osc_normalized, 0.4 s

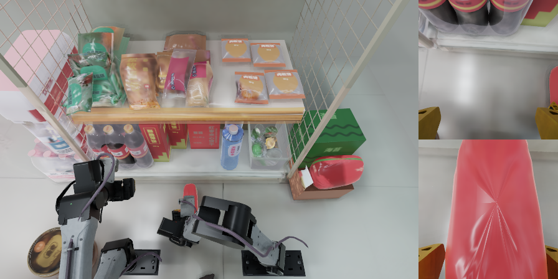R 198 55 63, 71 3 -71, 6 -100 1, 72. L 209 281 310, 56 4 -83, 7 -100 0, 79. Camera -97 -38 1048, 55 1 -83, 1 -100 -1

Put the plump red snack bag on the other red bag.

[-0.004, 0.001, 0.003, -0.002, 0.001, 0.003, -0.54, 0.000, 0.000, 0.000, 0.000, 0.000, 0.000, -0.70]
